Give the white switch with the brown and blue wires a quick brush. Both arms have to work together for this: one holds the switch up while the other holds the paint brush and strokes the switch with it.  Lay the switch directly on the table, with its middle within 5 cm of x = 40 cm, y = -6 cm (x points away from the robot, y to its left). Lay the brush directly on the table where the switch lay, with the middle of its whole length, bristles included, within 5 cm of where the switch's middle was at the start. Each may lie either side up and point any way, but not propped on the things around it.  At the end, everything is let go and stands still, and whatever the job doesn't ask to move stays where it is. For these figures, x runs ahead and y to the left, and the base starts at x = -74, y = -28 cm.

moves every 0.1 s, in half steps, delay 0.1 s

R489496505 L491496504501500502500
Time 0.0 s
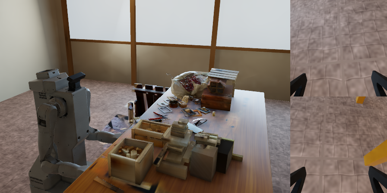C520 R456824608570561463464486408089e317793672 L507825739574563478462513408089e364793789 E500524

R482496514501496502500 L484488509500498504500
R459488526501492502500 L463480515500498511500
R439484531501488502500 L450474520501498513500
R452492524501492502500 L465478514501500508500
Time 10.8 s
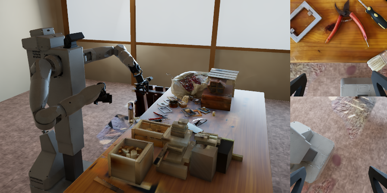C520 R420681708494577564600500510089e351666597 L502672743540590484463500407089e441610851 E500558

B518503497
B519504497
B519504497
B520505498
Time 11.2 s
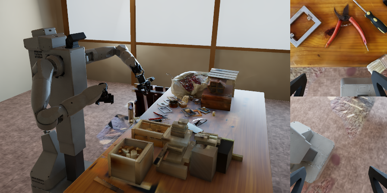C520 R424681706494577564600500509089e354666596 L506672741539590484463500407089e445610850 E500558

B519505498
B520505498
B520505498
B520505497
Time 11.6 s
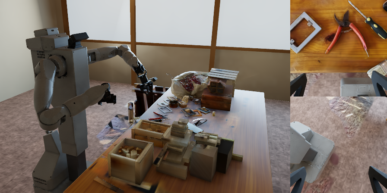C520 R429681705494577564600500509089e359666595 L511672739539590484462500407089e451610848 E500558

B520505497
B519505497
B519505498
B519505498
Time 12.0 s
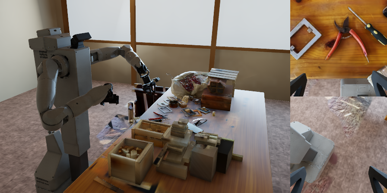C520 R434681704495577564600500508089e363666594 L516672737539590483462500408089e457610847 E500558

B519505498
L500496500 B520505498
B520505497
B520505497
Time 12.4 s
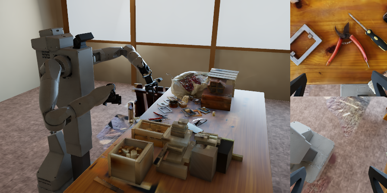C520 R439681702495577564600500508089e368666593 L521672736539590483461500408089e462610845 E500558

B520504498
B519504498
L500496500 B519504498
B519505497
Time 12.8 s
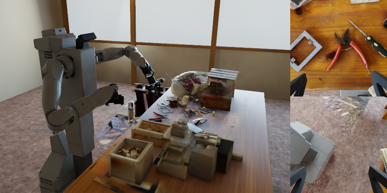C520 R444681701495577564600500508089e372666592 L526672734539590483461500408089e468610844 E500558

B519505497
B520505497
L500496500 B520505497
B520505498
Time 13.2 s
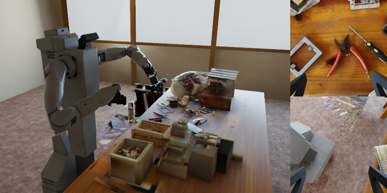C520 R449681699496577564600500507089e376666591 L531672732539590483460500408089e473610842 E500558

B520505498
B519505498
B519505497
B519505497
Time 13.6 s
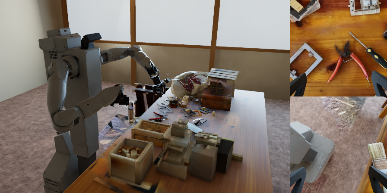C520 R453681698496577564600500507089e381666589 L536672730539590483460500408089e479610841 E500558

L500496500 B519505498
B520505498
B520505498
B520505497
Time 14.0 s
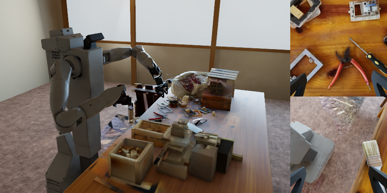C520 R458681696496577564600500506089e385666588 L541672728539590483460500408089e484610839 E500558

B520505497
B519505497
B519505498
L500496500 B519505498
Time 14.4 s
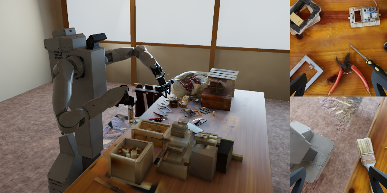C520 R463681695497577564600500506089e389666587 L546672726539590482459500409089e490610837 E500558

L500496500 B519504498
B520504498
B520504497
B520505497
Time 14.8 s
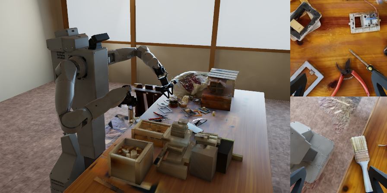C520 R468681693497577564600500505089e393666586 L551672724539590482459500409089e495610836 E500558

L500496500 B520505497
B519505498
B519505498
L500496500 B519505498
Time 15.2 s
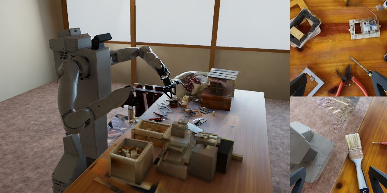C520 R473681691497577564600500505089e398666585 L556672722539590482458500409089e501610834 E500558

B519505497
B519505497
B520505498
B520505498
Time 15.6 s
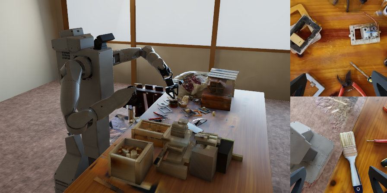C520 R477681690498577564600500504089e402666583 L561672720539590482458500409089e506610832 E500558

B520505498
B520505497
B519505497
B519505497
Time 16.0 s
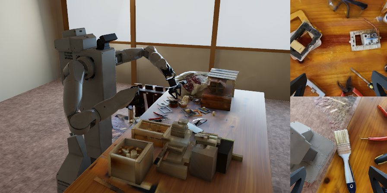C520 R482681688498577564600500504089e406666582 L566672718538590482457500410089e511610830 E500558

B519505497
B514504498
B510503499
B505502500
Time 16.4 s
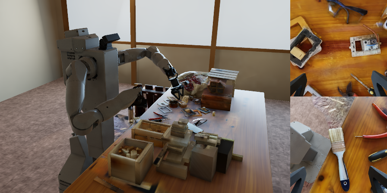C520 R486681687498577564600500503089e409666581 L570672716538590481457500410089e516610829 E500558

hold
hold
hold
R500498500500500500466 L501498497500504500500
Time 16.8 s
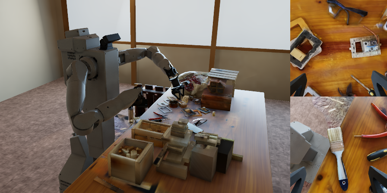C520 R487681687498577564600500503089e410666581 L570672716538590481457500410089e517610829 E500558

R498500501500500500466 L502502495500508500500
R500506504500500500480 L502508490500518500500
R499510507 L504512489500524500500e496528502
R499516507 L505518488500530500500e496534500
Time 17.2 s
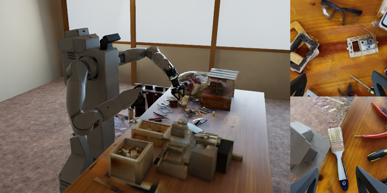C520 R486682687498577564600500503055e410666581 L570672714537590477447500415089e517611828 E500558

R500518509 L501530484501536502500e497534499
R500518509 L499544489504540503500
R498518510 L502544490504536503500
R499516512 L505530487503536501500
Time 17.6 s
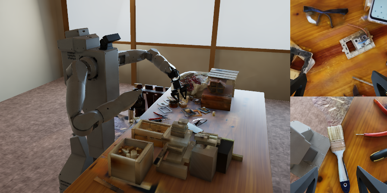C520 R486686688498577564600500503055e409667582 L570678710529590468427499432089e517616828 E500558

R499518512 L505522482503536501500
R501518511 L506522481500536500500
R501518511 L506522481500536500500
R501518511 L506526486503536501500
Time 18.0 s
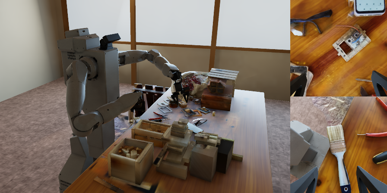C520 R486690689498577564600500503055e409669583 L571682706519590461411499455089e518617826 E500558

R499516512 L507524483502534499500
R499518512 L511516477501536497500e515508477
R500518513 L510510475499536498500e515510475
R500518513e501498502 L509518478499536498500
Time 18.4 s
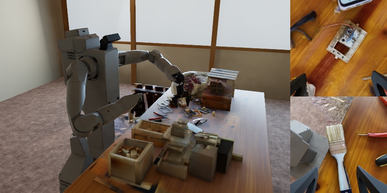C520 R486694691498577564600500503055e409670584 L573685702510590458402501480089e521618822 E500558

R499516512e501498502 L500532482501536502500
R500516509502498499500 L506524481500536500500
R505514506 L512512474499536498500e516522468
R504522507 L514514478498536496500e512534470
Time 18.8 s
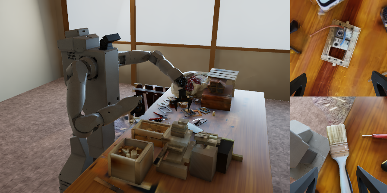C520 R486698693498577564600500504055e408671585 L572692700497591458400499505089e524620816 E500558

R499526507 L506534484499534498500e508540471
R497522508 L493554499504520503500
R498518505 L489544501503512505500
R502514504 L496522497499512503500
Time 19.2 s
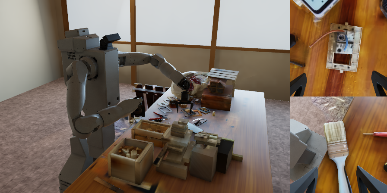C520 R486702693498577564600500504055e408673586 L571700698489591460402498522089e525625812 E500558

R502514504 L506510495499510498500e497526490
R499512503 L503512496499510498500e496530493
R500510504 L497520499500508500500
R499510503 L492532506502506504500
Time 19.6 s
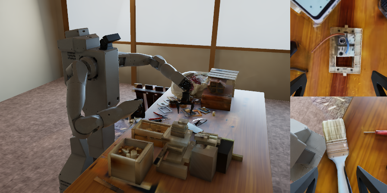C520 R486705693498577564600500504055e407674586 L574700697489590459404501528089e526628811 E500558

R501510502 L495522503501506502500
R499508503 L502510499500506500500
R501504502 L502504499
Le498510496
